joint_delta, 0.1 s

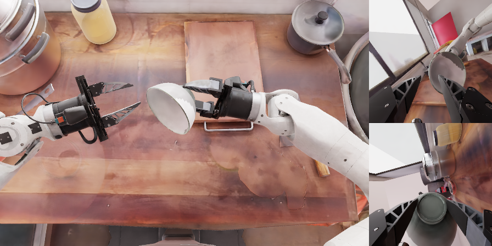R joints -19 -26 -6 -102 164 41 21, 397 -25 255, 17 98 8, -22 12 -97, 60. L joints 114 -3 -102 -122 -54 -20 -31, 373 106 311, 36 -93 -7, -85 -30 -44, 39. Camera 140 -8 866, 29 -1 -96, 0 -100 1

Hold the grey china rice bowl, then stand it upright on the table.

R500500500500500500500459 L513582522501474447558499
